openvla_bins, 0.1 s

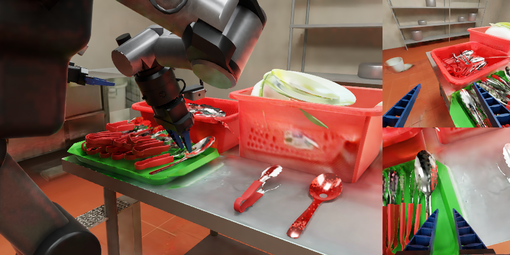R -18 51 875, 33 78 53, 62 25 -74, 29. L -290 -154 1154, 85 13 51, 48 22 -85, 101. Camera 352, 0 -97 -26

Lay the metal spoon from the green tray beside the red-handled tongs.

127 128 130 128 130 128 72 128 128 128 128 128 128 255
